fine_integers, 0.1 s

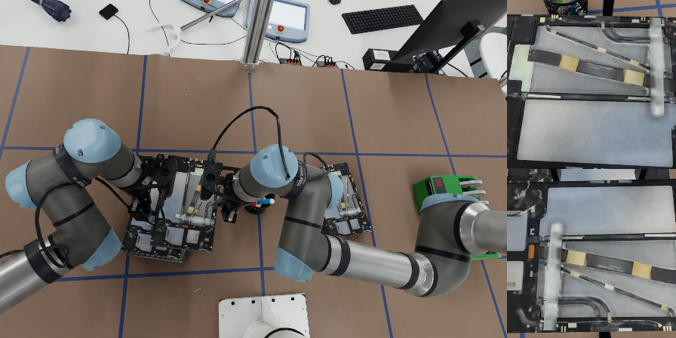R 360 129 188, 3 24 -97, 99 -15 -1, 0. L 384 300 179, -6 -24 -97, -99 15 3, 88. Camera 149 195 980, 36 -18 -92, -7 -98 17
35980,12938,18752,-22488,-19291,-2645,0,38354,30006,17901,19201,-22152,2092,8760

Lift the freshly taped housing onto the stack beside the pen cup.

35455,15979,18649,-22441,-19115,-2803,0,38168,31945,17618,18901,-22221,2243,8760
